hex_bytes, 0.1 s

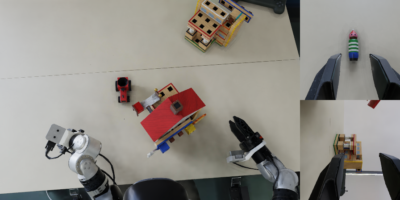R 255 834 206, -57 2 82, -1 -100 2, 44. L -282 903 168, -65 71 26, 37 0 93, 36. Camera 950, 0 95 31, 100 0 0

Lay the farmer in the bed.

80080080080080080078F7FF7FE7F880E7FE7F98D3
